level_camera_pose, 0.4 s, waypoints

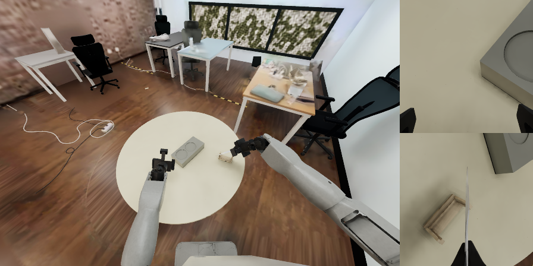R 217 677 456, -48 82 31, -36 -50 78, 2. L -225 760 427, -8 64 76, 99 14 -1, 89. Base. Camera 893, 1 75 66, 100 -1 0
R554669364452582531464450578002 L444690357492564576599514499089 B500500500

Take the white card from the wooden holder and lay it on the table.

R554676356432564536456425549000
